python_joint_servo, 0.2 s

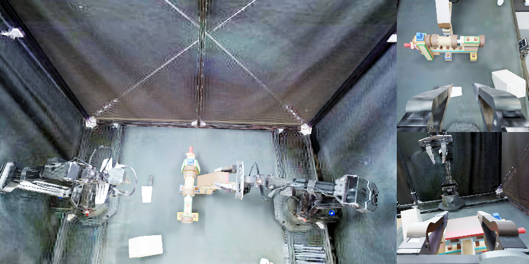R joints -21 -19 60 -25 -42 -154, 75 -88 240, 6 100 -5, 99 -7 -13, 48. L joints -2 -48 24 2 77 -2, 1 254 332, 1 -59 -81, -100 0 -1, 29. Camera -220 6 1246, 44 0 -90, 3 -100 2
right.servo_j([-0.361, -0.340, 1.053, -0.443, -0.732, -2.681])
right.gripper.move(0.048)
left.servo_j([-0.027, -0.837, 0.420, 0.029, 1.351, -0.040])
left.gripper.move(0.029)

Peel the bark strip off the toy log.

right.servo_j([-0.354, -0.332, 1.053, -0.447, -0.723, -2.678])
right.gripper.move(0.005)
left.gripper.move(0.030)
